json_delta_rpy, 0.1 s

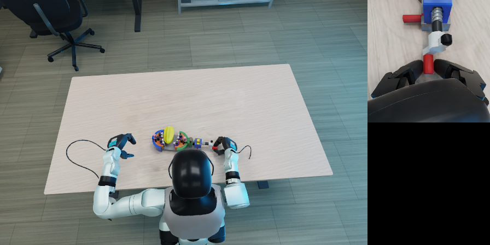R 301 -143 25, 10 63 -77, 99 -16 -1, 13, tips -10 72 124, -9 93 122, -47 42 55. L 262 269 175, -3 -49 -87, 100 -9 1, 49, tips 13 51 127, 14 109 132, 46 40 54. Camera -112 27 1105, 47 -1 -88, -5 -100 -2

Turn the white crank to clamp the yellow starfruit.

{"right": {"grip": 0.00}, "left": {"position": {"x": 5.6, "y": -6.5, "z": 2.2}, "rotation": {"roll": 2.0, "pitch": -1.5, "yaw": -2.7}, "grip": 0.27, "thumb": {"thumb_x": -1.2, "thumb_y": 6.1, "thumb_z": -0.6}, "index": {"index_x": -1.5, "index_y": -5.8, "index_z": -0.8}}}
